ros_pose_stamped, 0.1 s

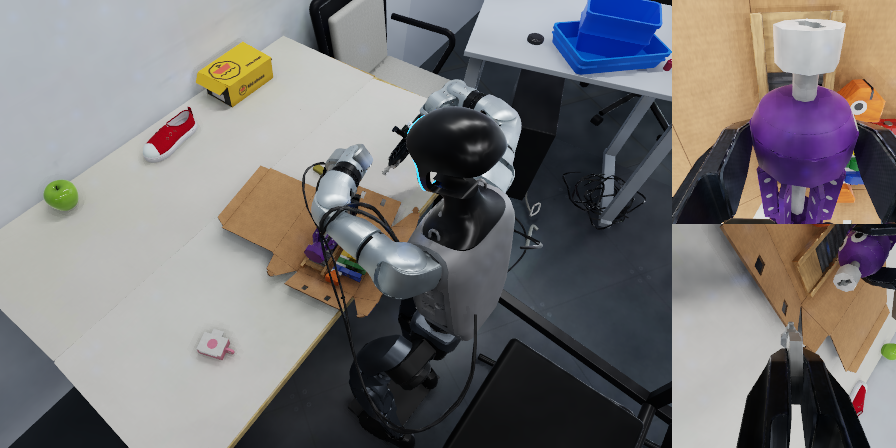R 252 -205 113, 20 67 -71, 30 65 70, 6. L 273 -16 67, -2 3 -100, -98 -20 1, 57. Camera -145 516 958, 37 -46 -81, -78 -63 0
right_pose: {position: {x: 0.2520, y: -0.2048, z: 0.1131}, orientation: {x: 0.180, y: 0.907, z: 0.379, w: 0.037}}
right_gripper: {position: 0.0056}
left_pose: {position: {x: 0.2735, y: -0.0164, z: 0.0674}, orientation: {x: -0.774, y: 0.633, z: 0.016, w: 0.005}}
left_gripper: {position: 0.0572}

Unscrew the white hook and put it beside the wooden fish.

right_pose: {position: {x: 0.2433, y: -0.2053, z: 0.1059}, orientation: {x: 0.163, y: 0.911, z: 0.376, w: 0.048}}
right_gripper: {position: 0.0000}
left_pose: {position: {x: 0.2743, y: -0.0131, z: 0.0663}, orientation: {x: -0.773, y: 0.634, z: 0.018, w: 0.013}}
left_gripper: {position: 0.0396}
